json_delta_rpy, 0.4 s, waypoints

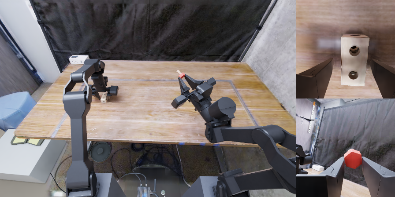R 345 -101 282, 76 53 36, 52 -84 15, 19. L 479 312 21, 6 4 -100, 1 -100 -4, 52. Camera -105 23 626, 70 2 -72, 3 -100 0

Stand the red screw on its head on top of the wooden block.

{"right": {"position": {"x": -1.7, "y": -0.9, "z": 5.3}, "rotation": {"roll": 0.2, "pitch": 0.4, "yaw": -0.2}, "grip": 0.00}, "left": {"position": {"x": -8.8, "y": -15.0, "z": 40.4}, "rotation": {"roll": -2.1, "pitch": -3.9, "yaw": 3.4}, "grip": 0.62}}
